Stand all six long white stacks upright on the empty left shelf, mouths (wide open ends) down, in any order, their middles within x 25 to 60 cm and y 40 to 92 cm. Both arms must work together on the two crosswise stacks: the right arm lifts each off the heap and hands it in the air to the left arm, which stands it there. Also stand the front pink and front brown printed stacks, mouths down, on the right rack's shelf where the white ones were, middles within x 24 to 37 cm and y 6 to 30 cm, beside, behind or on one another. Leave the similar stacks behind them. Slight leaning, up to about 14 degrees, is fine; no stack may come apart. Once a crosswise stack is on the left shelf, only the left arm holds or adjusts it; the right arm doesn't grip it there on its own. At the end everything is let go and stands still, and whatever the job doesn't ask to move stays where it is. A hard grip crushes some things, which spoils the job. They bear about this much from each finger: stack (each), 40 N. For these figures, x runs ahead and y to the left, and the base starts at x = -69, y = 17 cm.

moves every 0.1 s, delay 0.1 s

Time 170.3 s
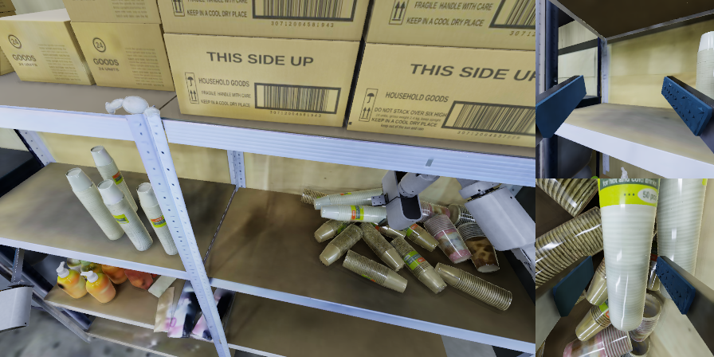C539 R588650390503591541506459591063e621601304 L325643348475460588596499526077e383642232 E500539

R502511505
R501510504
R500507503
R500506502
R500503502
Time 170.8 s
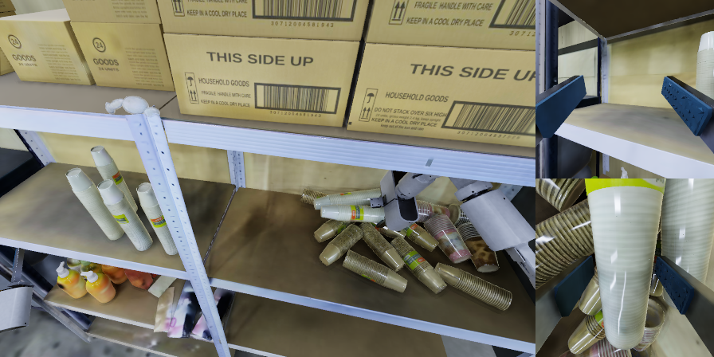C539 R588655392503591541506459591063e620602304 L325643348475460588596499526077e383642232 E500539

hold
hold
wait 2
R500500500500500500494
R500499500500500500494
R500499500500500500487
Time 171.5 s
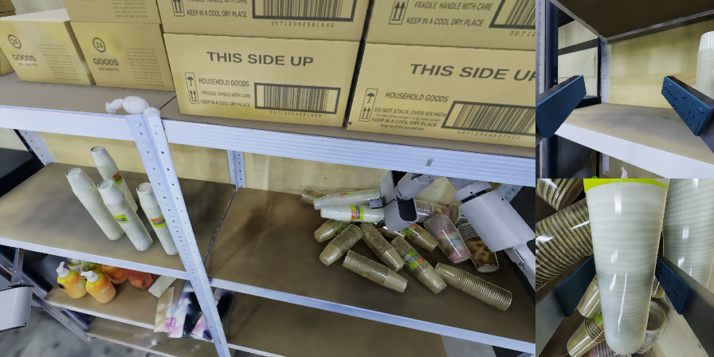C539 R588656392503591540506460591059e619602304 L325643348475460588596499526077e383642232 E500539

R500500500500500500487
R500500499500500500487
R500499500500500500487
R500499500500500500487
R500500500500500500487
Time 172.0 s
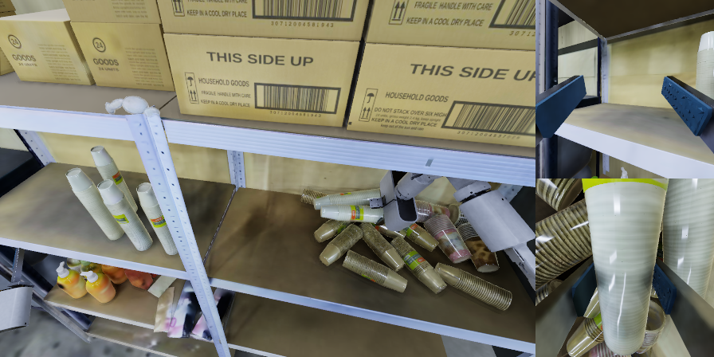C539 R588656392503591540506459591046e619602304 L325643348475460588596499526077e383642232 E500539

R500500500500500500494
R500500500500500500494
R500492498501500500494 L509499498500503500500
R499484496503500500504 L518499497499505500500
R496473493506500501500 L532500496499509501500
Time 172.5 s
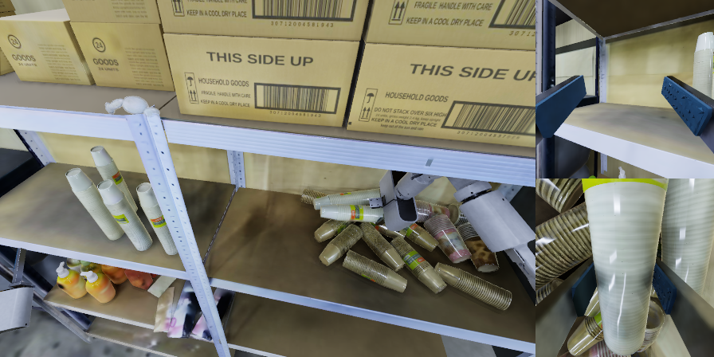C539 R587654391503591542506458591046e620602303 L327643348477460589597498524077e383641230 E500539

R494465491508500501500 L543500494499512501500
R473470491512499507500 L554499491499514501500
R453476492515498513500 L562498490498516501500
R443485491514498516500 L565498489498517501500
R439490491512498518500 L566499488498517502500
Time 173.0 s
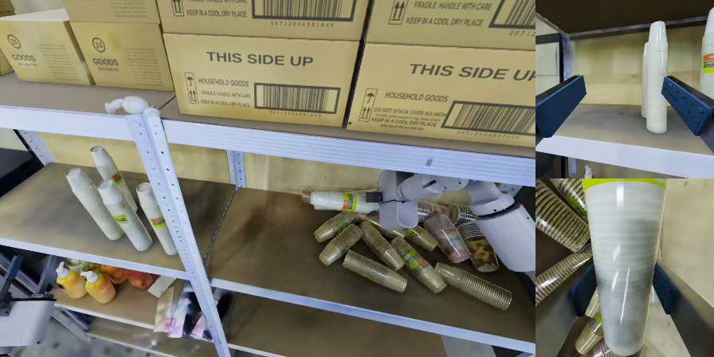C539 R574639387491580559512442580046e623608298 L354642344501462592600500499077e384640219 E500539

R437493488510497519500 L566499488498517502500
R437493487509497519500 L566498488498517501500
R437493484507496520500 L566497487498517501500
R438493482506496520500 L566497486497517501500
R440495478505496521500 L565497486497516501500
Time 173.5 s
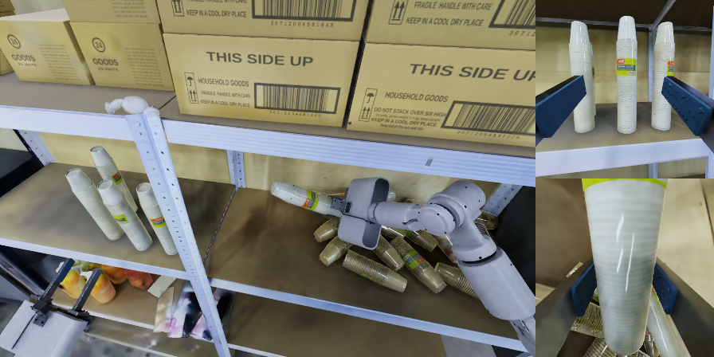C539 R540635381462560571530436570046e615623287 L390641337531465588595502467077e383637209 E500539

R441496475504496522500e486523470 L565497486498516501500
R444499469502496522500e488522467 L565497486498516501500
R447500466502496522500 L565497485498516501500
R452503461500496522500 L565497484498516501500
R455505457499496522500 L565496483497516501500
